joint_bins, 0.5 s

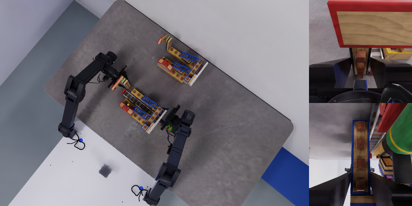R joints 13 124 91 -33 -57 -64, 424 -51 101, 0 87 -49, -100 0 -1, 31. L joints 6 137 102 -68 59 -74, 429 207 59, -1 -87 -49, -100 2 -1, 31. Camera 296 -116 1526, 10 9 -99, 61 -79 -1

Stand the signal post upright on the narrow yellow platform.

128 129 128 125 133 129 0 125 127 123 138 129 122 0
